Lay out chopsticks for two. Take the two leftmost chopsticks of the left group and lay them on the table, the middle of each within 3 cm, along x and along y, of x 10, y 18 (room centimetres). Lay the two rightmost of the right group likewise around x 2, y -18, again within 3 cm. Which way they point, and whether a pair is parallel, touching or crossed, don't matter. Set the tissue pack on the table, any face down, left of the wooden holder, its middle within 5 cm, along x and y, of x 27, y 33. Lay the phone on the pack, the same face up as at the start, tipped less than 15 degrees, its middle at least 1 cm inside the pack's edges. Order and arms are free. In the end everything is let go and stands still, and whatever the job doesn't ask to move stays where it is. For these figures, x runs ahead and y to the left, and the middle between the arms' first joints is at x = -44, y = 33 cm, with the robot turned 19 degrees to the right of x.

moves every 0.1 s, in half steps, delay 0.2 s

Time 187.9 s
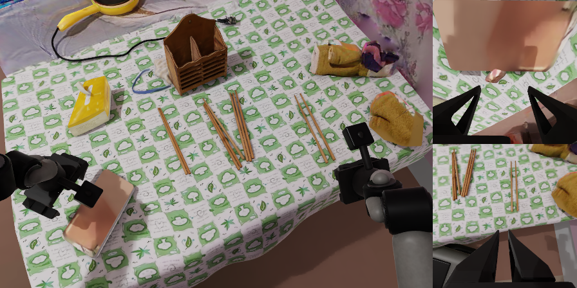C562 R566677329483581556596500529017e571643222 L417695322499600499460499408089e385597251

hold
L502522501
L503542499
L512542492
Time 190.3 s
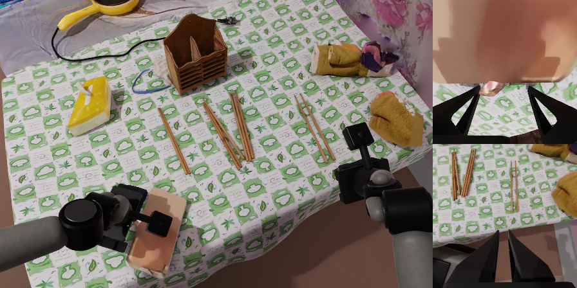C562 R566677329483581556596500529017e571643222 L450702307497600501472501404089e393609257

hold
L508496501499496497500
L516492504497494497500
L526494505497494497500
L538496499497494497500
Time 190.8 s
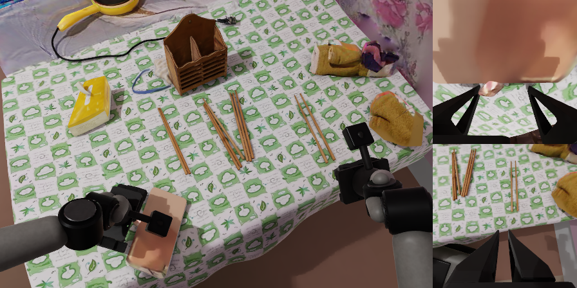C562 R566677329483581556596500529017e571643222 L451702307498600501474500404089e394610257

L541500489
L539502484498502499500
L543502479
L546502478498506499500
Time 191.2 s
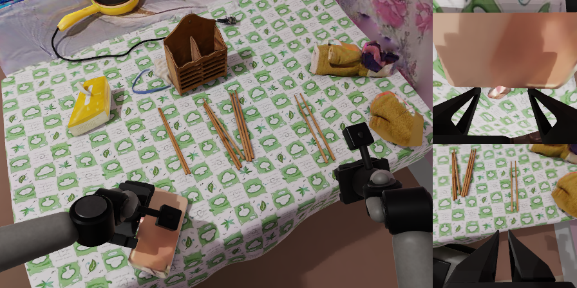C562 R566677329483581556596500529017e571643222 L457700308500600501477501403089e396612259

L549502477496506498500
L548504475496504498500
L541502476
L538504477497504501500
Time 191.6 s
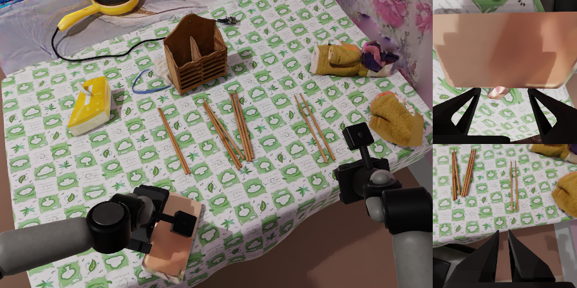C562 R566677329483581556596500529017e571643222 L464700306500600501475501403089e399614261

L525504482
L513504486
L489498495
L474494500
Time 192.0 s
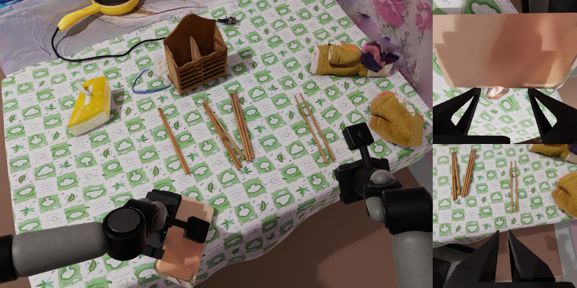C562 R566677329483581556596500529017e571643222 L470700303501600501473501404089e402615263

L476472501
L487448501
L500440504
L499448502
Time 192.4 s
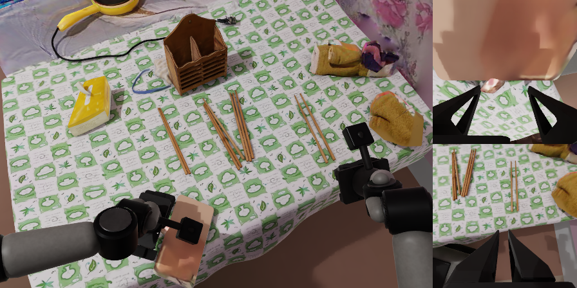C562 R566677329483581556596500529017e571643222 L467698303500600499473499404089e400613262

L494474498
L497490497
L500498496
L500498494
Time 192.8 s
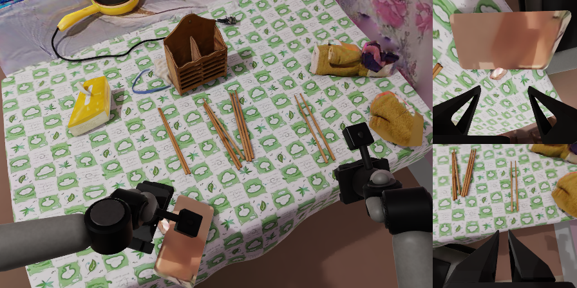C562 R566677329483581556596500529017e571643222 L467690304500600501472501404089e398608263

L500498494
L500500496
hold
hold
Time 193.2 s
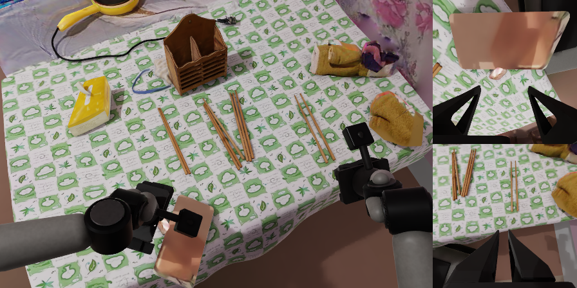C562 R566677329483581556596500529017e571643222 L467690304500600500473500404089e398608263

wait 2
L504498491508502497500
L507496483517504492500
L510496472530510485500
L507498462539512480500
L507498453542514477500
